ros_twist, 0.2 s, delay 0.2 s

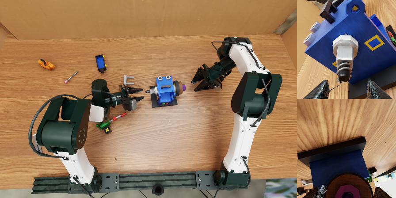R 396 -189 90, -26 67 -69, -96 -10 27, 40. L 361 61 91, 27 -95 -18, -73 -8 -68, 31. Camera 62 39 785, 37 -2 -93, -3 -100 1

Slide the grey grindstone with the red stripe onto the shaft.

right_twist: {linear: {x: 0.000, y: 0.000, z: 0.000}, angular: {x: 0.00, y: 0.00, z: 0.00}}
right_gripper: {position: 0.041}
left_twist: {linear: {x: 0.000, y: 0.000, z: -0.003}, angular: {x: 0.01, y: -0.01, z: 0.01}}
left_gripper: {position: 0.031}
